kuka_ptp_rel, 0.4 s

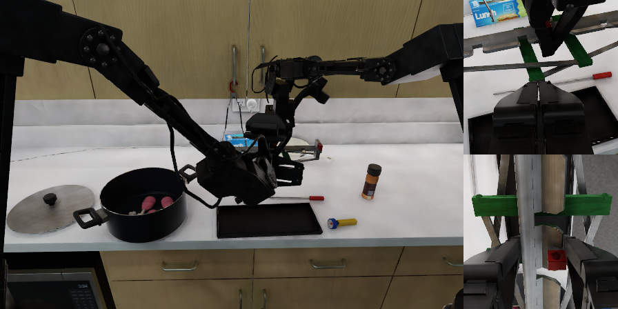R joints 25 34 -24 0 79 112, 474 -84 243, 0 0 -100, -100 -2 0, 33. L joints -58 19 30 -63 -50 39, 382 -53 264, 93 -23 -28, -24 -97 -2, 0. Camera -189 44 591, 88 -3 -47, -3 -100 0

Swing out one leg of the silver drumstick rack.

R: PTP_REL {A1 -0.06, A2 -0.04, A3 0.12, A4 -0.01, A5 -0.07, A6 0.00}
R: GRIP(0.0)
L: PTP_REL {A1 -0.08, A2 0.05, A3 -0.10, A4 -0.10, A5 -0.05, A6 0.03}
